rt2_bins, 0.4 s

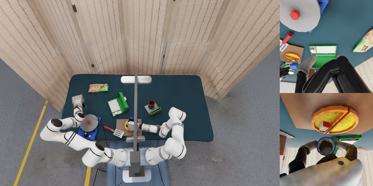R 312 30 72, 73 14 -67, -20 98 -1, 42, tips 14 91 127, 5 128 152, -8 78 94, -25 81 77, -43 76 77. L 432 413 221, 15 -43 -89, 94 35 0, 45, tips 22 91 124, 45 128 144, 34 76 79, 51 74 70, 61 80 51. Camera -149 -3 1396, 49 -3 -87, -5 -100 1

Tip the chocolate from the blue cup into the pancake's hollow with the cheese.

0 122 127 118 139 67 126 206 128 128 128 128 128 128 128 128 128 128 128 128 128 128 128 128 128 128 128 128 128 127 128 128 128 128 128 128 128 128 128 128 128 128 128 128 128
